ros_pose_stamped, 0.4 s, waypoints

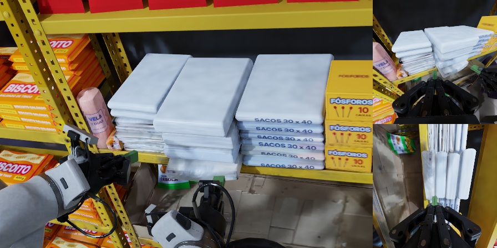R 384 32 345, 99 4 -15, 15 2 99, 2. L 404 220 394, 85 -40 -34, -43 -90 1, 0. Camera -250 -218 1056, 71 32 -62, 24 -95 -21
right_pose: {position: {x: 0.3845, y: 0.0322, z: 0.3448}, orientation: {x: 0.524, y: 0.550, z: 0.466, w: 0.454}}
right_gripper: {position: 0.0019}
left_pose: {position: {x: 0.4036, y: 0.2197, z: 0.3936}, orientation: {x: 0.800, y: -0.178, z: 0.558, w: 0.128}}
left_gripper: {position: 0.0000}

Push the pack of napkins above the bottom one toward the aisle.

right_pose: {position: {x: 0.4124, y: -0.0188, z: 0.3584}, orientation: {x: 0.522, y: 0.611, z: 0.452, w: 0.386}}
right_gripper: {position: 0.0004}
left_pose: {position: {x: 0.4258, y: 0.2071, z: 0.3758}, orientation: {x: 0.801, y: -0.179, z: 0.558, w: 0.127}}
